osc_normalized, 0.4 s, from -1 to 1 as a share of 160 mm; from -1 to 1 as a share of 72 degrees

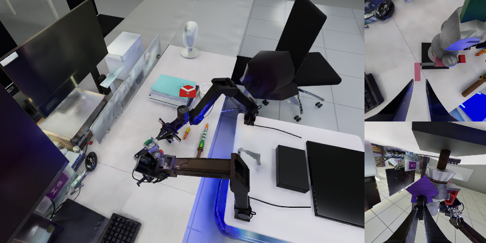R 470 78 124, 52 85 0, -84 51 -17, 10. L 440 272 158, 43 -32 -85, -54 -84 4, 24. Camera 201 627 1023, 16 -60 -79, -97 -26 0

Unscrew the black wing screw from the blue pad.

[-0.004, 0.003, 0.000, 0.000, 0.001, -0.003, 1.00, 0.003, 0.013, -0.006, 0.005, 0.000, 0.007, 0.43]
